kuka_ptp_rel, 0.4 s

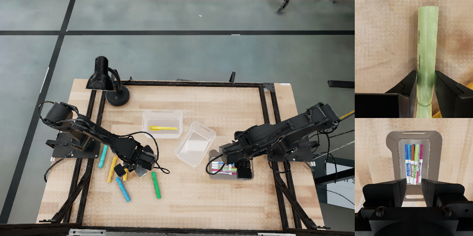R joints 20 87 77 -80 0 22, -92 -217 167, 0 0 -100, -100 4 0, 24. L joints -18 95 50 -45 0 34, -83 215 17, 0 1 -100, -61 79 0, 16. Camera -321 27 1023, 43 0 -90, 2 -100 1

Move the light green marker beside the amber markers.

R: GRIP(24.2)
L: PTP_REL {A1 -2.73, A2 -2.48, A3 5.28, A4 -7.63, A5 -0.44, A6 5.94}
L: GRIP(0.0)
